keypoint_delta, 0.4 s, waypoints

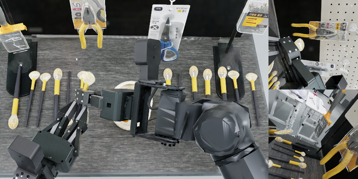R -86 665 334, -80 46 39, 59 70 40, 7. L -98 680 305, 42 6 91, 91 -5 -42, 19. Camera 875, 2 88 47, 100 -3 0

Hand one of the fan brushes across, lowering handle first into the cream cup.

R504493497511507512503496507 L491489487497516503487518503
